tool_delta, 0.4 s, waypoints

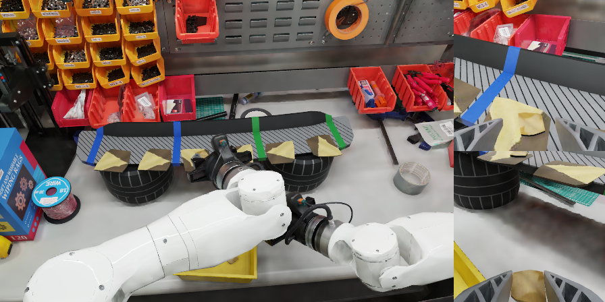R 88 730 451, -60 46 65, 73 -1 68, 24. L -48 654 557, -38 46 80, 91 0 42, 39. Camera 849, 0 76 66, 100 0 0

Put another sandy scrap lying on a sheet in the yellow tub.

R467407520512499495489 L497501500500500500501
